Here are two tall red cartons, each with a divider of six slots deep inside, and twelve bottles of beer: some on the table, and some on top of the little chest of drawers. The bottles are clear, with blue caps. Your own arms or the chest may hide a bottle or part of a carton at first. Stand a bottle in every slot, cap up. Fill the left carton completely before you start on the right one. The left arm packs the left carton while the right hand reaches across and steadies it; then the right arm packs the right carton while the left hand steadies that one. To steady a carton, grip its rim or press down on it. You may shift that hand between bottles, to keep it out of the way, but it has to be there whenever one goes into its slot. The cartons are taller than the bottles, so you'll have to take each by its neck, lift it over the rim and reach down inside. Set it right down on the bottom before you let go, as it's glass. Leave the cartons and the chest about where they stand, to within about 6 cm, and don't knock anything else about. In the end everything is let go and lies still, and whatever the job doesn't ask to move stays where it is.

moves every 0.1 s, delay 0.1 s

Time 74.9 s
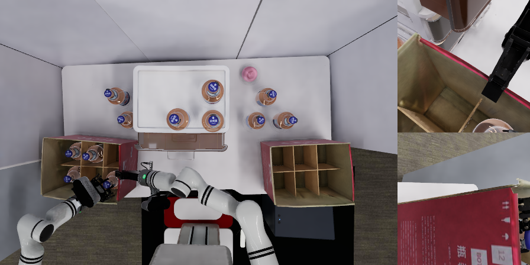C592 R418788207423564499436423504022e529720189 L407792197529593521559500419028e369719130

L502511499
L503510499
L503511499
L503511499
L502510499
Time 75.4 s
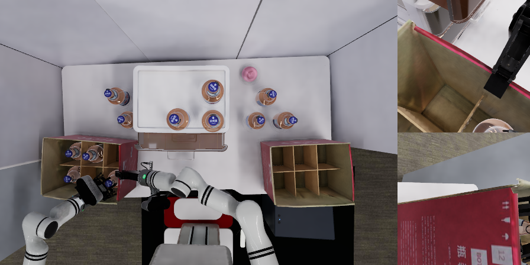C592 R418788207423564499436423504022e529720189 L408798197529593521559500419028e370722129

L502508499
L502507499
L503504499500500499517
L503502499500500499517
L503501499500500499515
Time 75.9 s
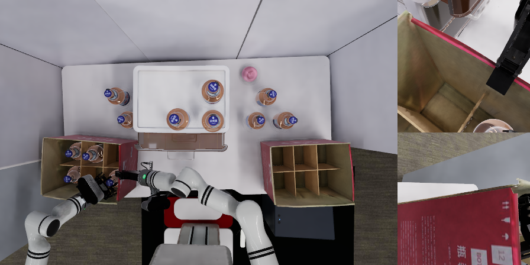C592 R418788207423564499436423504022e529720189 L408800198530593522559500419040e370724129

L502502496
L501503496
L501503495
L501502496
L500495497
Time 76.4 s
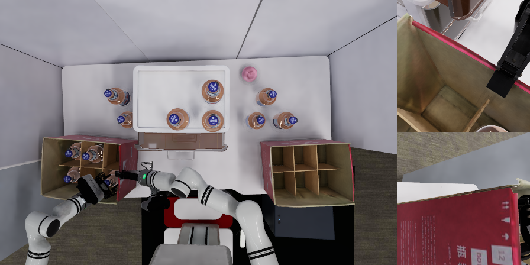C592 R418788207423564499436423504022e529720189 L408800198530593521559500419044e370724129

L499489498
L498485498
L498485499
L497485498
L497485498
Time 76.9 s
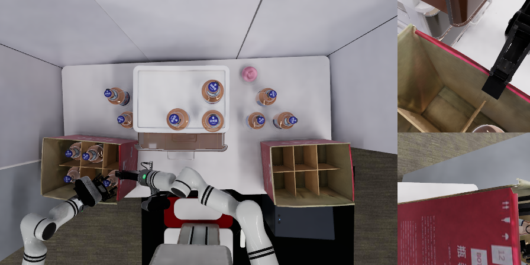C592 R418788207423564499436423504022e529720189 L408794197530593521559499419044e369721129

L497485498
L497486498
L497490499
L498489499
L498487499
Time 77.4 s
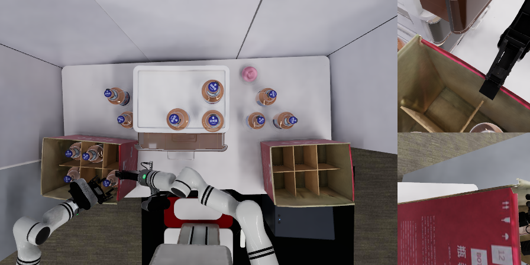C592 R418788207423564499436423504022e529720189 L407787196530593521559499419044e368717129

L497485499
L497485499
L497485499
L497485498
L498485498
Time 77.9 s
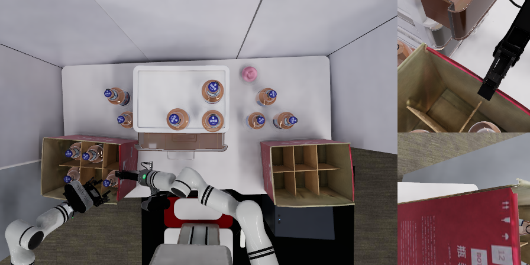C592 R418788207423564499436423504022e529720189 L406780196530593521559499419044e366712129

L498485498
L498489499
L498492499
L498492499
L498495500
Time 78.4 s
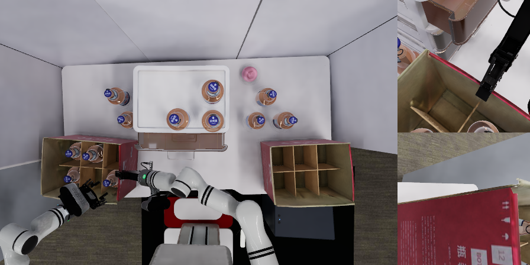C592 R418788207423564499436423504022e529720189 L406774195530593521559499419044e366709129

L498498500
hold
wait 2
L498500506501499500500e500501504
L495500523503494499500e501507509
L492500546507487498500e504515517
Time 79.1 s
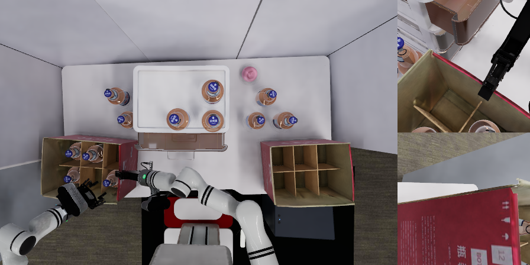C592 R418788207423564499436423504022e529720189 L404774199530593523562500421044e366711131

L489501566509482496500e507521524
L487502577510478495500e511525531
L487505583510476494500e515528537
L490509582509476494500e521528541
L495515578507476494500e526526544
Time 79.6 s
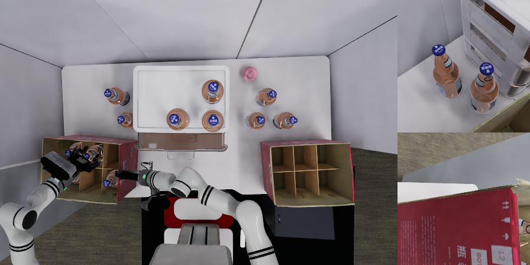C592 R418788207423564499436423504022e529720189 L396776236522585548588504453044e372721146

L503519571505479495500e531523544
L511523562503482496500e534519543
L518524553501485497500e536514540
L521523542500489499500e535510534
L522519532500493501500e531507527
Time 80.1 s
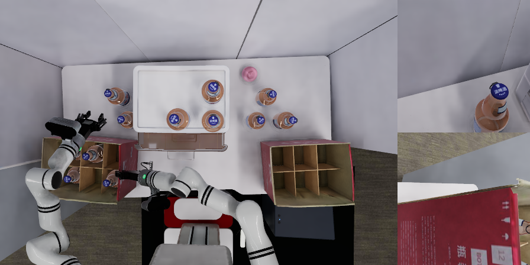C592 R418788207423564499436423504022e529720189 L399788266510582557599499484044e386730165

L519515522500495501500e524505519
L513508513e515503511
L506503506e506501504
L502500502
hold
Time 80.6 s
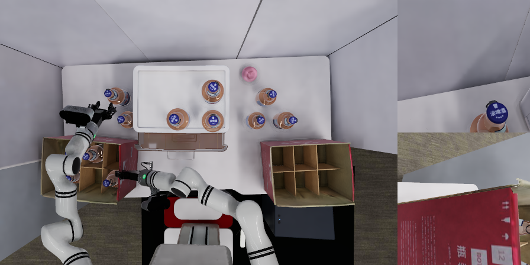C592 R418788207423564499436423504022e529720189 L404792272507582557599500489044e395731172

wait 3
L502504505500500500509
L502508510500500500509
L503509512500500500506
L504508512
L504507511
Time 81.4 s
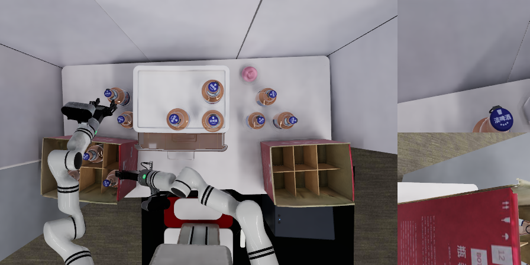C592 R418788207423564499436423504022e529720189 L404795276506582557599500489052e397730175

L504507509
L503506509
L503506508
L504504508
L504504507
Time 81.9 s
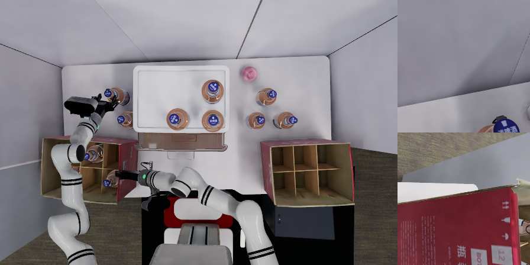C592 R418788207423564499436423504022e529720189 L404798280506582557599500489052e401728179

L503503506
L502502504
L502502504
L503503505
L503502503
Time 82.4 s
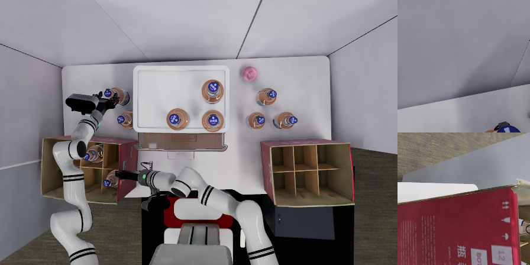C592 R418788207423564499436423504022e529720189 L404800282506582557599500489052e404726181

L503501503501500500487
L502502503501500500487
L501503503500500500491
L502502503
L503500503500500499460
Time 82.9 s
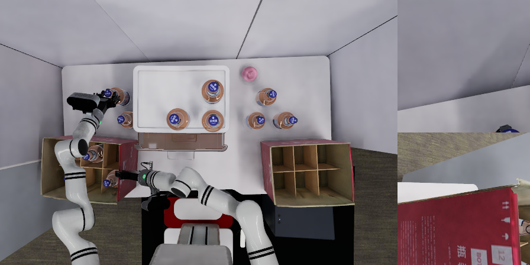C592 R418788207423564499436423504022e529720189 L405801283506582558599501489040e406725183

L502500501500501500460
L501500500500500500472
L501500500500500500472
L501500500500500500472
L501494500
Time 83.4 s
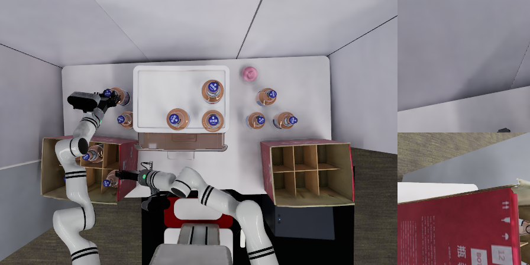C592 R418788207423564499436423504022e529720189 L405801283506582557599500489028e406724183

L501488500
L499489502
L496490506
L497492506
L499492507
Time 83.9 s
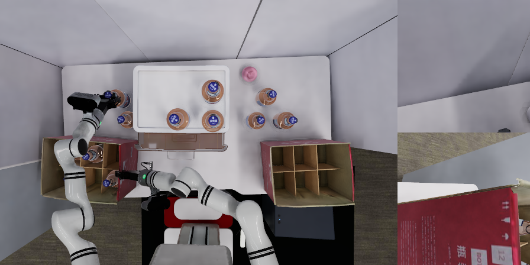C592 R418788207423564499436423504022e529720189 L405800281506583555599500489028e405725183

L500491507
L500492507
L500493506
L500496503
L500498501
hold
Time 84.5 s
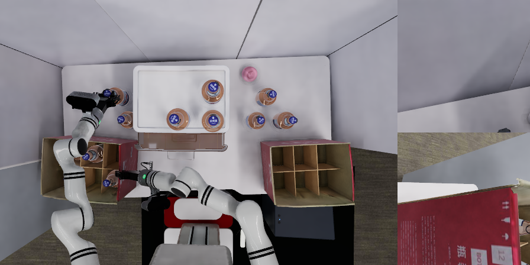C592 R418788207423564499436423504022e529720189 L405798283506582557599500489028e405724183

hold
hold
L497494500500501500490e497497500
L492478499499504500490e491486503
L486455499498507501490e484471505
L484432497498511501490e479457506
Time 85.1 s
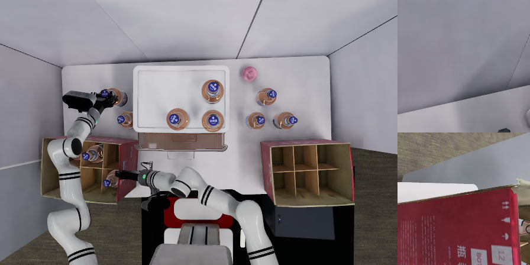C592 R418788207423564499436423504022e529720189 L403791282509583555599500483028e401718183

L487414492499514500490e477448503
L493406483500516499490e476445497
L499407475501517498490e478447491
L504415471502517498490e482452488
L506432473503515498490e488462489
